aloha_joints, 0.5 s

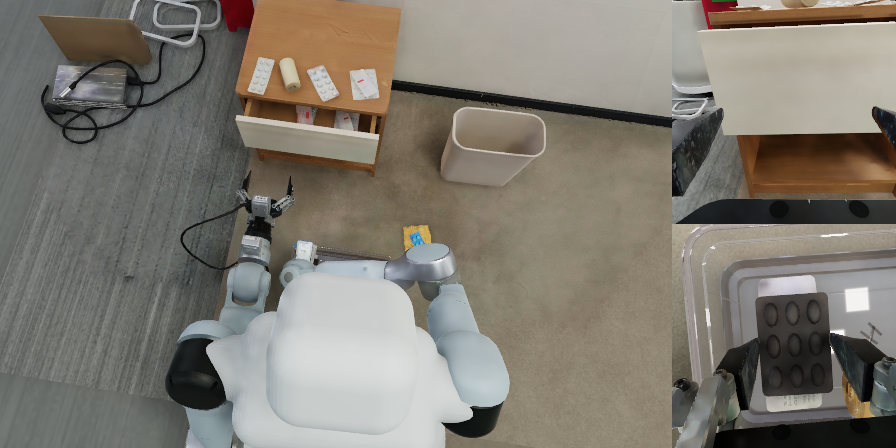R joints -18 91 -80 70 122 10 64, 324 113 37, 29 -1 -96, -4 -100 0, 53. L joints 90 -87 -31 -115 -1 1 1, 487 214 385, 100 -3 -8, -3 -100 -3, 101. Camera -5 9 1549, 30 2 -95, 10 -100 1
[1.568, -1.516, -0.548, -2.000, -0.015, 0.022, 0.015, 1.00, -0.318, 1.587, -1.398, 1.215, 2.136, 0.169, 1.118, 0.52]

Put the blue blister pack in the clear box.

[1.568, -1.516, -0.548, -2.000, -0.015, 0.022, 0.015, 1.00, -0.343, 1.557, -1.340, 1.281, 2.079, 0.159, 1.176, 0.67]
